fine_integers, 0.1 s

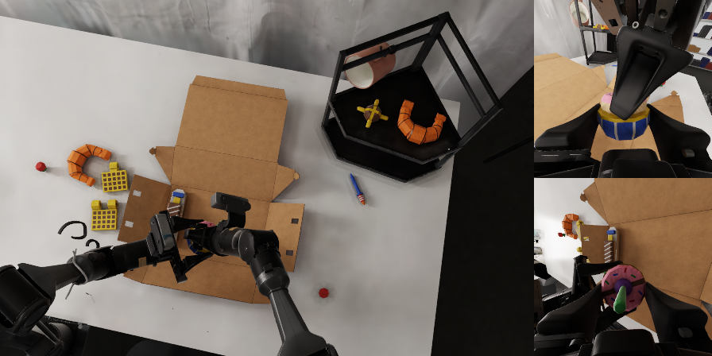R 285 3 121, 8 54 -84, 12 -84 -53, 66. L 281 19 103, 46 -82 -34, -85 -52 9, 74. Camera 122 -165 1272, 27 6 -96, 21 -98 0
28462,346,12085,-25629,-1227,-1468,6559,28145,1874,10314,19156,-9947,12649,7428

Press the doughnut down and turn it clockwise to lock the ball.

28547,444,11763,-25650,-1127,-1369,5526,28241,1892,9994,19241,-9910,12632,6954
